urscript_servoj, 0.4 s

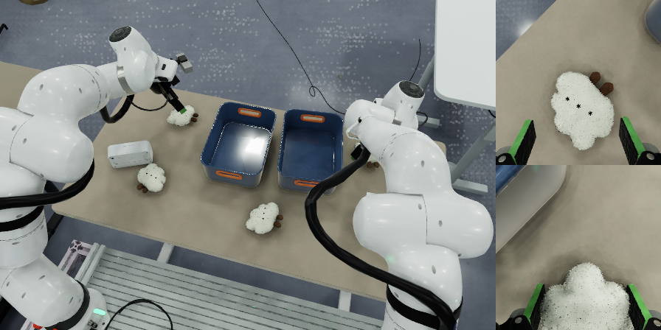R joints 19 35 -15 -92 22 130 -59, 707 -313 8, 11 15 -98, 80 -60 0, 87. L joints -19 21 19 -104 -29 135 62, 693 347 81, 25 -23 -94, -68 -74 0, 89. Camera -109 -130 1016, 54 15 -83, 27 -96 0
servoj([0.3326, 0.6182, -0.2700, -1.6114, 0.3790, 2.2663, -1.0215]) # right
rq_move(7) # right
servoj([-0.3258, 0.3653, 0.3357, -1.8205, -0.5041, 2.3643, 1.0771]) # left
rq_move(0) # left

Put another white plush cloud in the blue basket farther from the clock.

servoj([0.3341, 0.6101, -0.2748, -1.5968, 0.3704, 2.2367, -1.0126]) # right
rq_move(150) # right
